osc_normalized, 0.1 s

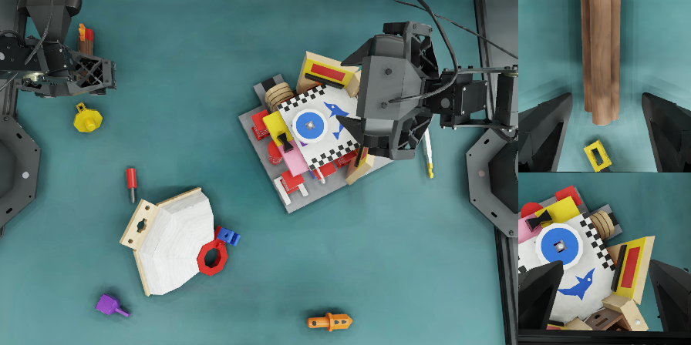R 68 -113 236, 32 59 -74, 93 -5 36, 63. L 166 308 17, 26 1 -97, 5 -100 1, 49. Camera -158 14 784, 21 -3 -98, 0 -100 3

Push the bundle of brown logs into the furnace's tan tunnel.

[0.000, 0.000, 0.000, 0.000, 0.000, 0.000, -0.77, -0.001, 0.002, 0.001, 0.000, 0.000, 0.000, -0.33]
